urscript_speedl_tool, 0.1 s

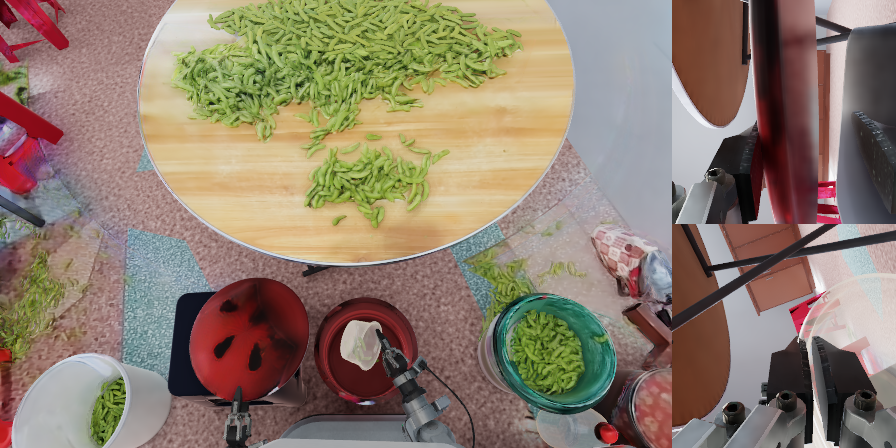R 37 1163 164, -47 10 88, -24 94 -24, 8. L -311 1119 18, 2 -1 100, 8 100 1, 42. Camera 880, -6 92 39, 100 6 0

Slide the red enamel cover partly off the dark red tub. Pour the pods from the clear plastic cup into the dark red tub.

speedl(in_tool([0.000, 0.000, 0.000, 0.00, 0.00, 1.13]), a=5) # right
rq_move(255) # right
speedl(in_tool([0.000, 0.000, 0.000, 0.00, 0.00, 0.00]), a=5) # left
rq_move(190) # left
